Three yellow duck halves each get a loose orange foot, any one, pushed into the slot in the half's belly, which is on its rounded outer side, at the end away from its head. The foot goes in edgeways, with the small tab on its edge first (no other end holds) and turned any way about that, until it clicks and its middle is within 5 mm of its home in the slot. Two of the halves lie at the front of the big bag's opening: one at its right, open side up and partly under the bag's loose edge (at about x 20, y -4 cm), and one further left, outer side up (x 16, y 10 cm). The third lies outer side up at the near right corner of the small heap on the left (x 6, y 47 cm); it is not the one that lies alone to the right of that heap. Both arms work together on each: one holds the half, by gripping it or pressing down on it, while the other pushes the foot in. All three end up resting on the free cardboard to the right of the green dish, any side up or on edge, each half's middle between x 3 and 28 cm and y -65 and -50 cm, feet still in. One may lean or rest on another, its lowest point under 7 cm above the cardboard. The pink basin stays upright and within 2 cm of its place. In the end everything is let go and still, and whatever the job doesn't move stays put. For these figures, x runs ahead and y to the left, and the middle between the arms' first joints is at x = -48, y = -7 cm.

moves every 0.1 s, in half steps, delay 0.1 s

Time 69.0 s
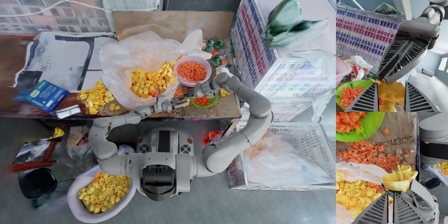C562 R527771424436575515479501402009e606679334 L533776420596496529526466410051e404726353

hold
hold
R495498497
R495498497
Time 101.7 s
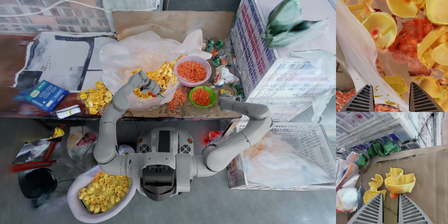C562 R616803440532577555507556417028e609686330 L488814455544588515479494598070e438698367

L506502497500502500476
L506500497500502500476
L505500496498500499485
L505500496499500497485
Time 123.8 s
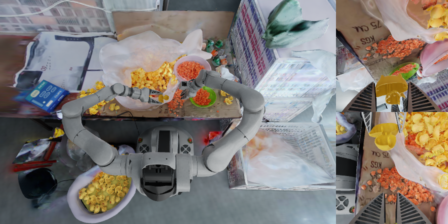C562 R524779426468593516507485599020e595677346 L485778423578560515506468595061e385680348

R513564480470572463500 L411510527468464542490
R516572483473572465500 L449502516482478525490
R514578487476572469500e367586562 L486494506496494507490
R509590500482568479500
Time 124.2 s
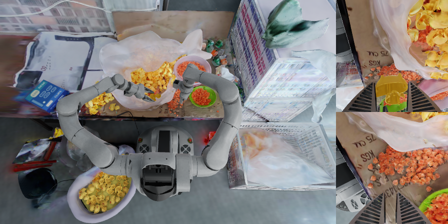C562 R526791423495600505556499583020e573682361 L471780427560578516493485599061e386670347

R502598508489564487500
R500592513494562490500
R495582513498558490500
R493548505499532493500e430552494
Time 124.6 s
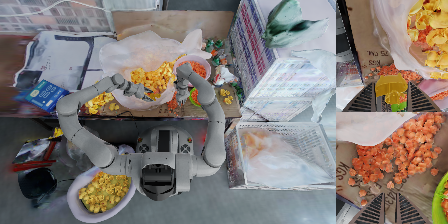C562 R526807426504600499588498548020e553701366 L471780427560578516493485599061e386670347

R496520495499508497500
R495498502
R503494506
R502494505e491500500
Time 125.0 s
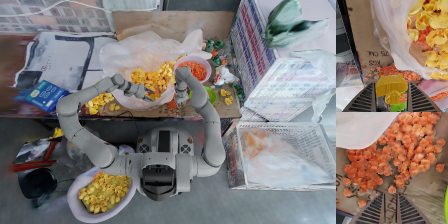C562 R526812425505600497592496540020e546707365 L471780427560578516493485599061e385670346

R500496504e491500500
R511504497
R505500498
hold
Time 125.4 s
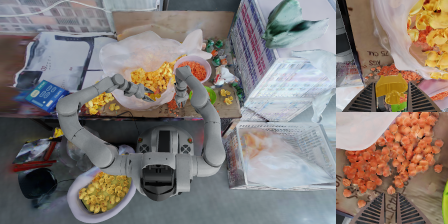C562 R526812425505600498592496540020e546707365 L471780427560578516493485599061e385670346

hold
hold
hold
hold
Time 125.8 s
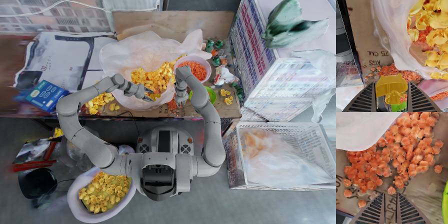C562 R525812426505600498592496539020e546706365 L471780427560578516493485599061e385670346

hold
Re496480503
Re499454506
R489492512e486432509
R485486515e481446506
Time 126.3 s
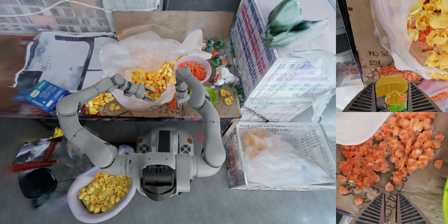C562 R529814424507600496592495539020e547703366 L471780427560578516493485599061e385670346

R467482519503498506500
R457482518503500511500e483476502
R453490507502500510500e490474502
R473488513503498506500
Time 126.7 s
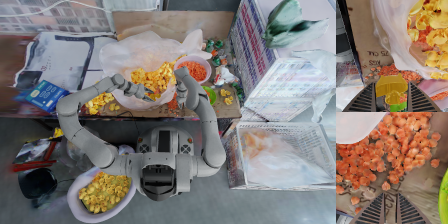C562 R529813424508600496592494539020e546699366 L471780427560578516493485599060e385670346

R471486512502500508500
R476486512503502506500
R488492510
R502496508
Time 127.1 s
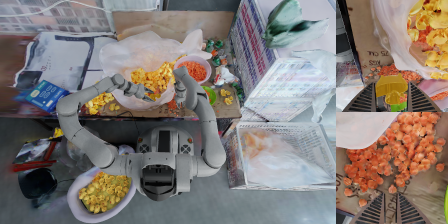C562 R525812425506600497592496540020e545697366 L471780427560578516493485599060e385670346

hold
hold
hold
hold
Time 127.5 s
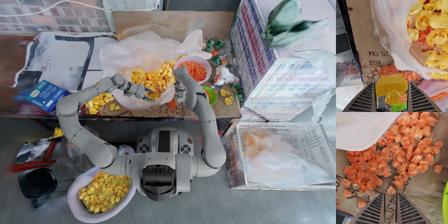C562 R525812426506600498592496540020e545696366 L471780427560578516493485599060e385670346

hold
R503508499500490500500
R503514499498482499500
R503516499498480499500
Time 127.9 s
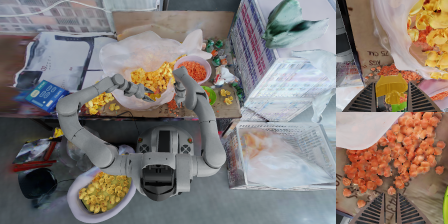C562 R526813426506600498590496544020e545696366 L471780427560578516493485599060e385670346

R499518497500482500500
R502514496500486500500
R504508502500494500500
R504508502
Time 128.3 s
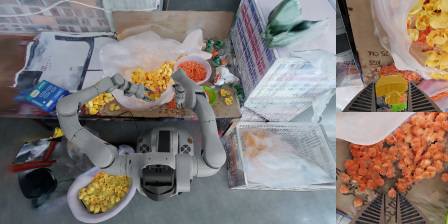C562 R526815426506600499585496553020e545695366 L471780427560578516493485599060e385670346

R504508497
R505508496
R504508497
R504508500
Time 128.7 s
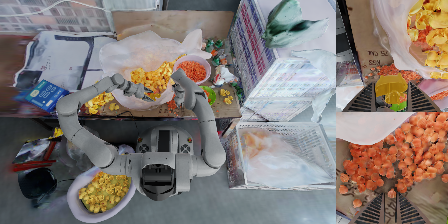C562 R525816426506600498584496553020e545696366 L471780427560578516493485599060e385670346

R504508500
R505506498
R504504497
R503502499
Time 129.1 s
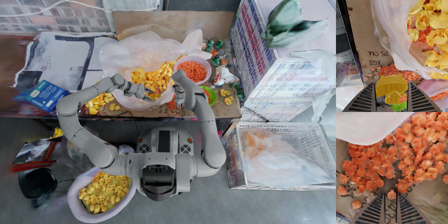C562 R526817426506600498585496553020e544696366 L471780427560578516493485599060e385670346

R504502500
R504502500
R504502497
hold
hold
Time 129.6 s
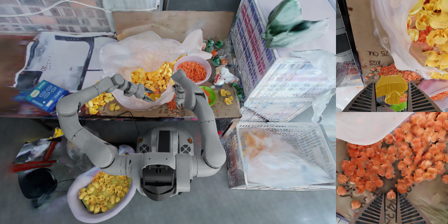C562 R526817426506600499584496553021e544697366 L471780427560578516493485599060e385670346

hold
hold
R503502499498490499500
R503500499498480499500
R501500498500486500490
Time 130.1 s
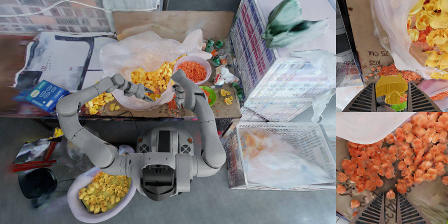C562 R526817426506600498582496557021e544696366 L471780427560578516493485599060e385670346

R499500497500496500490
R503500499501500498495
hold
hold
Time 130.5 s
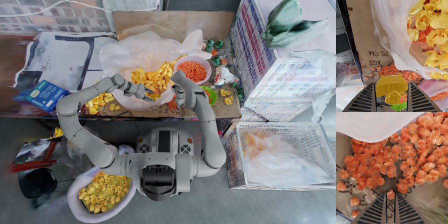C562 R526817426507600499579495561014e545694366 L471780427560578516493485599060e385670346

hold
R501500498500500500506
hold
Re500508500
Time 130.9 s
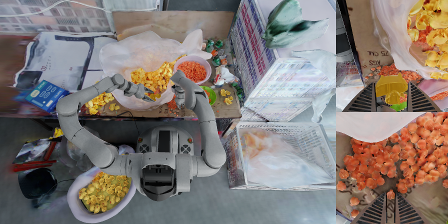C562 R526817426507600499579495561014e545694366 L471780427560578516493485599060e385670346

Re500510500
R504502497
hold
hold
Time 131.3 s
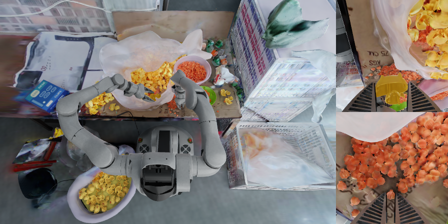C562 R526817426507600499579495561014e545694366 L471780427560578516493485599060e386670347

R500496500 L521500495504504497490
R502490501 L543498491506508494490
R500478500 L556500489508512493490
R498468504 L556500489508512493490
R497452505502486510500 L554500488509514491490
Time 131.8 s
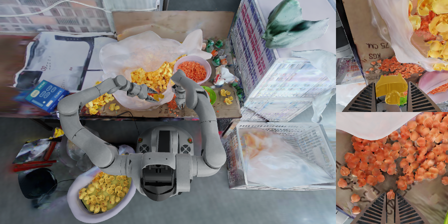C562 R527815425507600499579495561014e547691366 L479779425564575516497482598060e386671348

R495444504503472520500 L553500490512518490490
R499438511506464526500 L550500491516520488490
R500442509510462528500 L548500492516520486490
R505448507512460529500 L546502491516518486490
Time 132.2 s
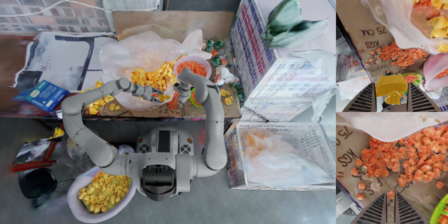C562 R528807425495600501565503576014e558678364 L489778423572568513508473596060e388675350

R503450506513460530500 L548502492517518484490
R505452507514460528500 L549502490517520484490
R506452506516460529500 L547504489517518484490
R508452506519460528500e596504452 L547504489519518485490e511546513
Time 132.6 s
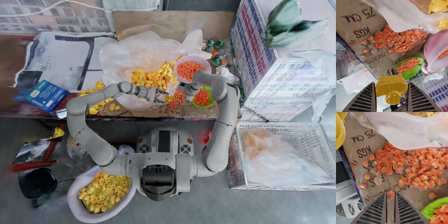C562 R531799426476597505540505592014e575669357 L499777422581558511516460590060e390682353

R508454506521460529500e593520450 L548504487519516485490
R509456505522462530500 L546508486517516484490
R513458505524462527500 L547506484517516484490
R513456505527464526500 L550502488520514484490
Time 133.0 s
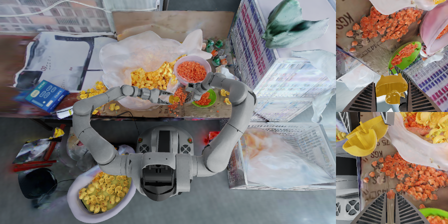C562 R534792426457590509511496599014e591672348 L508776420587548509521445581060e393690356

R517458507529464527500e561556453 L550504486520514484490
R519462503530466525500e555568457 L549504485520514484490
R523464503530468525500 L550504484520514484490
R518468501531470523500 L550504484520514484490
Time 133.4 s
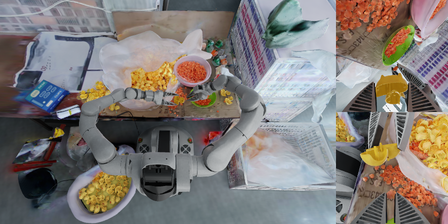C562 R537783427440579513488475596014e602681341 L517775419593536507521431569060e400698359

R513472500533470522500 L551504484520514484490
R494482503533474520500 L532506487510508490490
R481496501532476517500 L514506491
R482500499518486509500 L504504497
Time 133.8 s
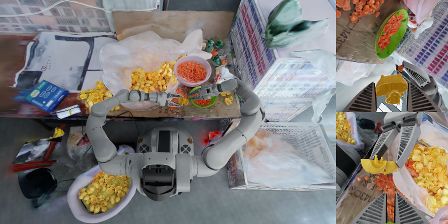C562 R537778428426566516475451584014e604692339 L524775417596527504519423560060e407706361

R493504496504496505500
R496496503
R497494505
R497492505
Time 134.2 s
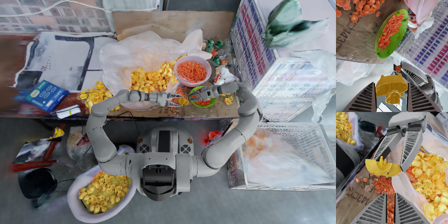C562 R536780427424563515473448581014e603696340 L524776417596527504519423560060e407706361

R497492505
R500494504
R499496502
hold
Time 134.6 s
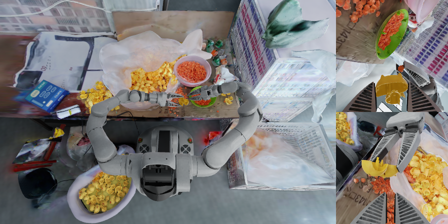C562 R536778428423562516473447580014e603696340 L525776416596527504519422560060e407706361

hold
hold
hold
R493502501500498500500
R484504500498496499500
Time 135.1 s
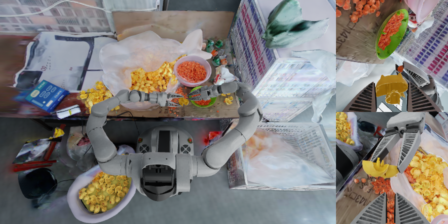C562 R536778428423562516473447580014e603696340 L525776416596527504519422560060e407706361

R480506496
R481506497499496502500
R487506500e492514507
R490506497
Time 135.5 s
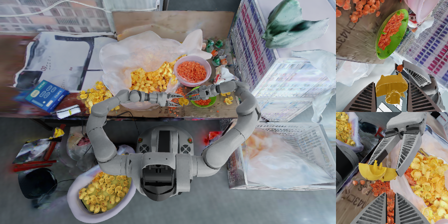C562 R532779428423562514472446579014e602697341 L525776416596527504519422560060e407706361

R494508494496498500500
R494508494
R488506496
R488504496499498502500
